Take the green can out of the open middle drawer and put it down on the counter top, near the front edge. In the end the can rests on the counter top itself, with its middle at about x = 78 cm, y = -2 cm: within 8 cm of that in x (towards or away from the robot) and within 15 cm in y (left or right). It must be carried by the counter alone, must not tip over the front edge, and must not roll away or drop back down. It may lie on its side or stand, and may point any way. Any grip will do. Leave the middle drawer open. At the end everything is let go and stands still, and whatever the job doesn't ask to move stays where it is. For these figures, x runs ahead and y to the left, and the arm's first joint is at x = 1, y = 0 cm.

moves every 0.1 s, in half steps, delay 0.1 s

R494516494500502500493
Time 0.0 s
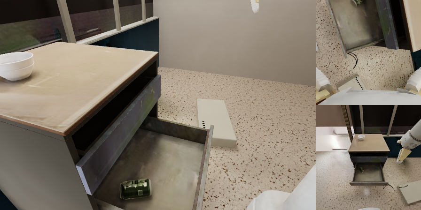C533 R556515413465593492577524440172e661480380

R488532490499504498493
R482558479499508496489
R473574474497510499492
R469594467497514497489
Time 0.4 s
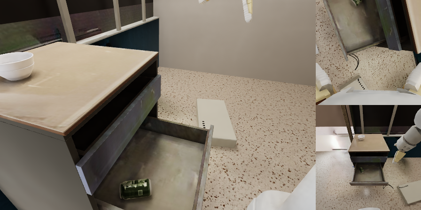C533 R552524410465593492574522436161e660480380

R465606464496518495493
R464612460494520494489
R462614459493520492492
R459616457493522492489
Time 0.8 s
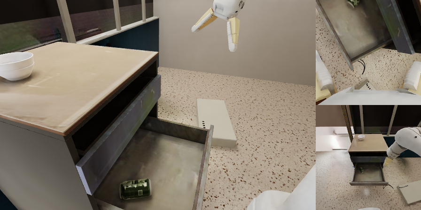C533 R546542404466594494565519427150e658480380

R456616456492522495493
R459616457492522495489
R461616457492524495492
R460616455492524495489
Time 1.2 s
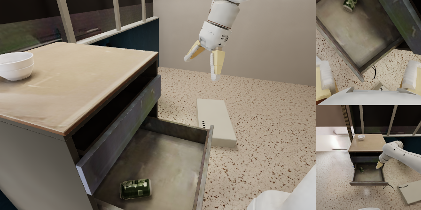C533 R536568395468595494549511414134e648482385

R459616457492524495493
R459616457490522495491
R460618455490520495494
R461618457492520496500
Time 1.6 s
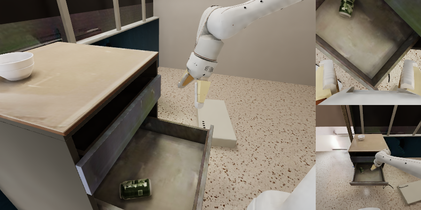C533 R527590387469595494531504405122e633486390

R459618457492520496500
R462618459492518496500
R462620461492516496500
R462620461493512498500
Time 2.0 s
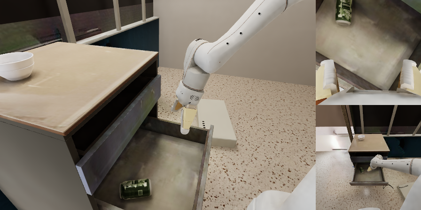C533 R518613380468595494516499401120e614492393

R460620461495510498500
R468608465497504497500
R471594468
R482568479
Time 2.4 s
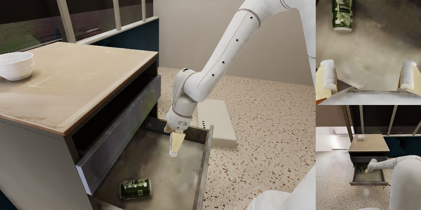C533 R511632374468594493510496401120e597500394

R486548484
R491522493
R499508496
hold
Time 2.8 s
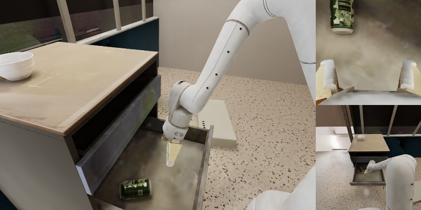C533 R508642371469595493510495401120e587505394

hold
R486506486
R473512474
R458522456
R451528448
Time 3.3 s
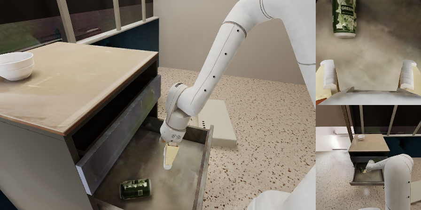C533 R504644368468595493510495401120e583506392

R448530440
R449530442
R450532444
R450536446
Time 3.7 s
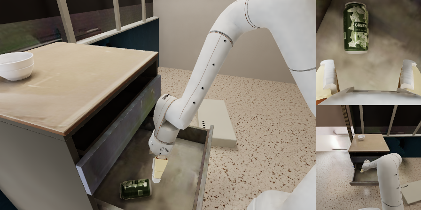C533 R494649357468595492510495401120e572512387

R455548457
R456560467
R463570481
R467576486
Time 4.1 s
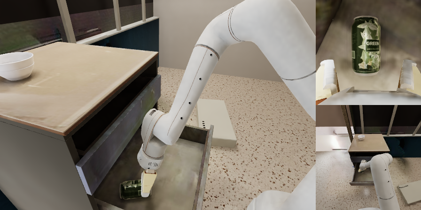C533 R484658350468595493510496401120e561520381

R476566494
R483552494
R486536497
R490528497
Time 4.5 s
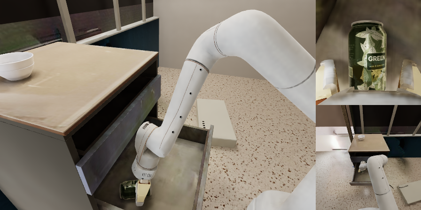C533 R480669349469595493510495401120e553529379

R495514498502500499460
R499506498502500499460
R499500498500500500460
R500500500500500500460
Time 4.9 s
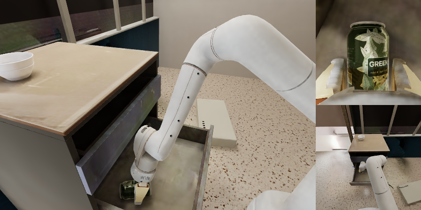C533 R478672348469595493510496401081e551531378

R500500500500500500460
R500500500500500500460
R500500500500500500460
R500500500500500500460
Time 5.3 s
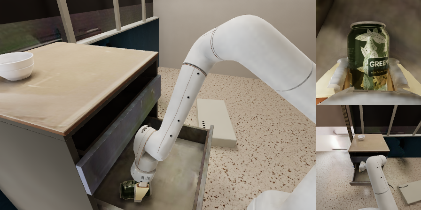C533 R478672348469595493510496401067e551531378

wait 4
R508484497
R513466495
R523434492
R526410490
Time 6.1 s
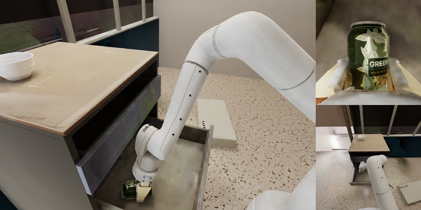C533 R481669347470595493510496401067e554528378

R533386490
R535372491
R531362497499502504490
R528362500
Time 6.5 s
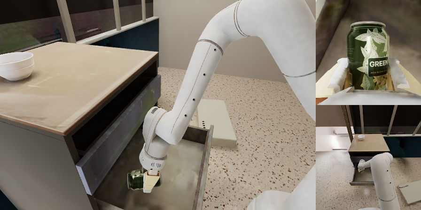C533 R488652345471595493510496401067e564516381

R522362507499504503490
R517362513499506503490
R511360519499508504490
R508358521499508504490
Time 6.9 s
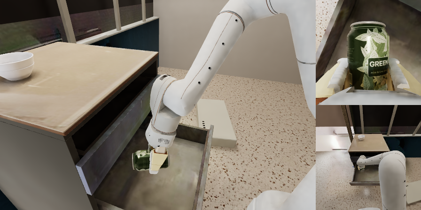C533 R495623347471595494506496400067e583501384

R506358523499508504490
R506360523499508504490
R506360523499508504490
R506362523499508504490
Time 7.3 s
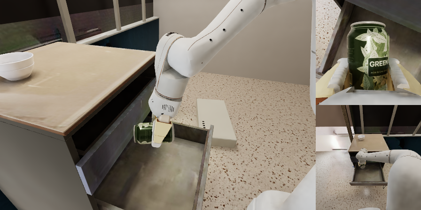C533 R498600351470595496501496400067e596493385

R507362525499508504490
R508362523499508504490
R500362528499508504490
R493364532499508504490
